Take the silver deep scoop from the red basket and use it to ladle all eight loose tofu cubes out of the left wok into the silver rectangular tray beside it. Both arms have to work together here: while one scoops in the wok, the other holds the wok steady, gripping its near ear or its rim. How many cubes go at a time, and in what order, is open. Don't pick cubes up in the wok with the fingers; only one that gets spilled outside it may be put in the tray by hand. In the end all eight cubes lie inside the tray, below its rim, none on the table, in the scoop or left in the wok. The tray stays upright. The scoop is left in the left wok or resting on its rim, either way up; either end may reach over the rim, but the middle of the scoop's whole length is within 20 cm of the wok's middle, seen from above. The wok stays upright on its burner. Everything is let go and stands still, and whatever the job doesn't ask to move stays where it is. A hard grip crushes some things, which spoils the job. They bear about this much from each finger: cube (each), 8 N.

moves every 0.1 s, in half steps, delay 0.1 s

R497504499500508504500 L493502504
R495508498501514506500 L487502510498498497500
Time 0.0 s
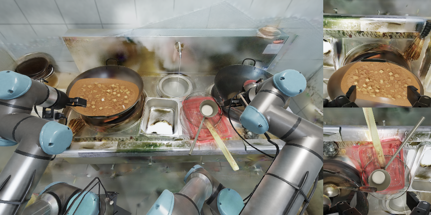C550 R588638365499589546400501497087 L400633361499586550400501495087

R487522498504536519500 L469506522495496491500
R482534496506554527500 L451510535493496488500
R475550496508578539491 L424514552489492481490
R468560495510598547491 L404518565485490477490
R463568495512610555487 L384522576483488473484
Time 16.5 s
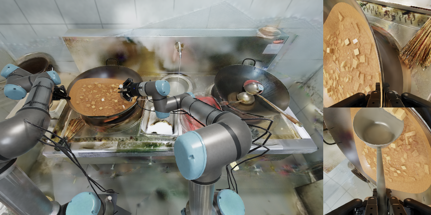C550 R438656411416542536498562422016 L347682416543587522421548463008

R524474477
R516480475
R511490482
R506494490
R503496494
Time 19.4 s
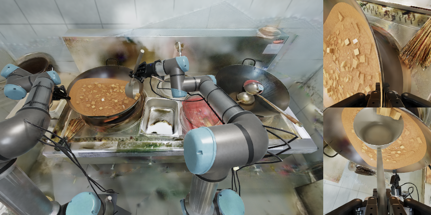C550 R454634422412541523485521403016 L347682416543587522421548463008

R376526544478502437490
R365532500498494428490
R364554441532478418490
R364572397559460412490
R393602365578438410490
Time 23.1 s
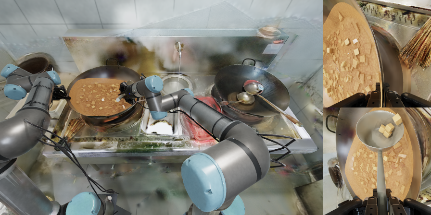C550 R442657401429560538537576447016 L347682416543587522421548463008

R622470493496502592490
R603468516485502572490
R586470535477502557490
R558464538461502538490
R534458536451500523490
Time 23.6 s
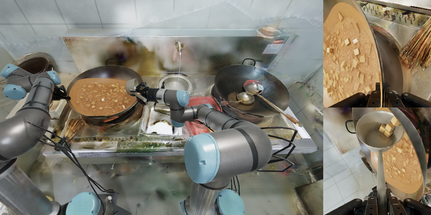C550 R458651402411526538500582443016 L347682416543587522421548463008

R506452536441500510490
R487448535436502501490
R469448556433502491490
R457452579433504483490
R439464591437506473490
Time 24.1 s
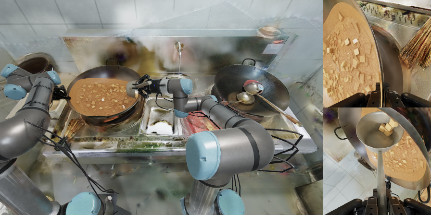C550 R459645409410531530495562422016 L347682416543587522421548463008

R426476597441506464490
R407496575450508455490
R391508552459508447490
R383518513483502436490
R380522482502496430490
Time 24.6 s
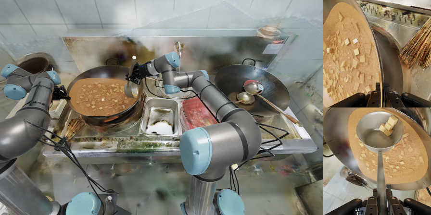C550 R447641422419555521501537407016 L347682416543587522421548463008

R389544445529482424490
R397564418549468420490
R423590399565452420490
R445610389572440421490
R477614394572434428490
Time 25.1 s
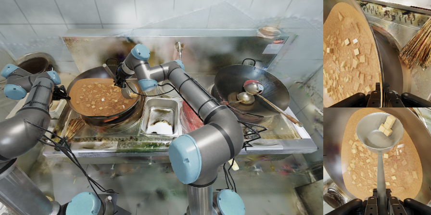C550 R431649414444579525527546415016 L347682416543587522421548463008

R504608401568430437490
R519588423553440452490
R525570442540450464490
R521546463526466476490
R513528479515480487490
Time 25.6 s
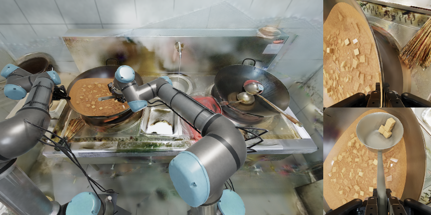C550 R431664401459584535565554447016 L347682416543587522421548463008

R507514487508490493490
R503506494505494497490
R502502495
hold
hold
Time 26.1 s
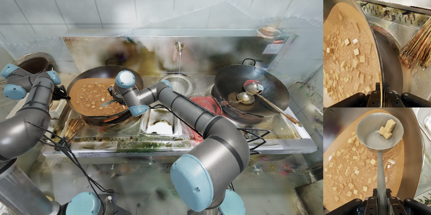C550 R432666399460584537571554454016 L347682416543587522421548463008

hold
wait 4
R494490506498508501490
R489480509497514502490
R473452522494532506490
R460428534491548509490
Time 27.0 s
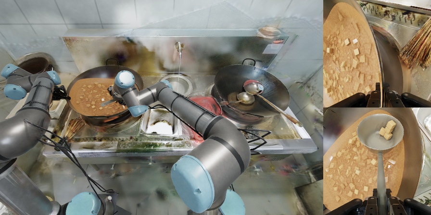C550 R431665399461584538570554453016 L347682416543587522421548463008

R449398552488568516490
R443374566487582518490
R453366579488592523490
R464366587489598525490
R491382590490602526490
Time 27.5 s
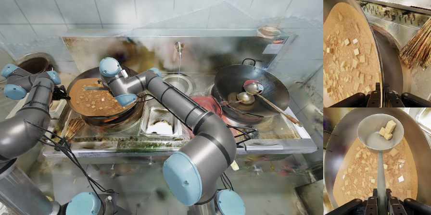C550 R424649407469583546544555429016 L347682416543587522421548463008

R513396593492604527490
R546420591495608528490
R571440591498608529490
R603460587502610529490
R627474583505612529490
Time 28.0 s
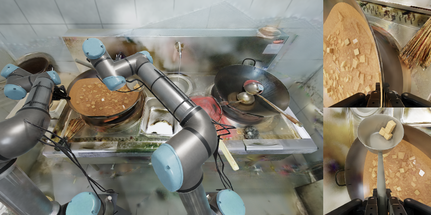C550 R428634421485582555492555417016 L347682416543587522421548463008

R651484574509612529490
R667490565511612528490
R676498548515608531490
R683502533516604532490
R681514509521598538490
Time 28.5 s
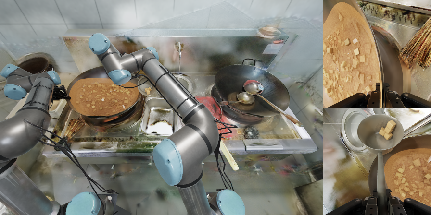C550 R450632432507579561440553439016 L347682416543587522421548463008

R679522492524592544490
R670540464531582551490
R663554443537574557490
R654580419543562568490
R645602398548554574490
